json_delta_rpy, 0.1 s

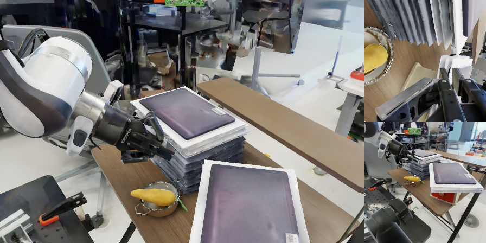R 532 33 164, 71 -44 -54, 50 -23 84, 13. Camera 240 -432 572, 50 70 -51, 81 -58 0

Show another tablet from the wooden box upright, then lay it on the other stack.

{"arm": {"position": {"x": -9.0, "y": -21.9, "z": -6.0}, "rotation": {"roll": 0.5, "pitch": 0.3, "yaw": -4.2}}}
